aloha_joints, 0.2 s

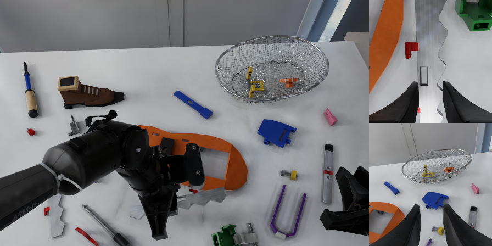R joints 5 45 -10 -14 -13 22, 265 -269 214, 95 10 -30, 6 -99 -13, 25. L joints -40 111 -74 -19 51 57, 279 13 81, -4 -28 -96, -100 -6 6, 27. Camera 83 -6 643, 56 -2 -83, -3 -100 0
[-0.702, 1.938, -1.295, -0.338, 0.890, 0.989, 0.28, 0.087, 0.778, -0.171, -0.246, -0.222, 0.377, 0.25]

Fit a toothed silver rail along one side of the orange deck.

[-0.672, 1.950, -1.306, -0.512, 0.827, 0.810, 0.00, -0.013, 1.032, -0.232, -0.847, -0.503, 0.956, 0.24]
